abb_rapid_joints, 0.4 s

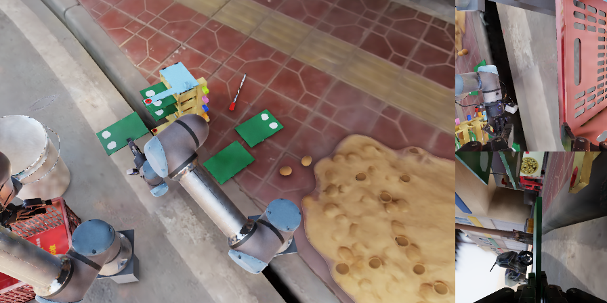R joints 130 -25 93 -67 104 81, 562 263 225, 90 44 -1, 6 -15 -99, 7. L joints 148 -68 130 -120 -132 55, 213 551 336, 37 -69 -62, -11 63 -77, 60. Camera -335 -2 1546, 51 -13 -85, -14 -99 6
T_ROB_R: MoveAbsJ [129.9,-25.2,92.6,-66.8,104.2,81.4], vmax, fine, tool0;
T_ROB_R: g_MoveTo 7.3;
T_ROB_L: MoveAbsJ [147.9,-67.9,129.7,-119.6,-132.4,54.7], vmax, fine, tool0;
T_ROB_L: g_MoveTo 60.3;

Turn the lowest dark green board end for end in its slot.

T_ROB_R: MoveAbsJ [115.9,-27.2,100.7,-73.2,90.2,90.5], vmax, fine, tool0;
T_ROB_R: g_MoveTo 0.3;
T_ROB_L: MoveAbsJ [144.6,-67.1,131.8,-117.3,-140.8,102.4], vmax, fine, tool0;
T_ROB_L: g_MoveTo 26.2;
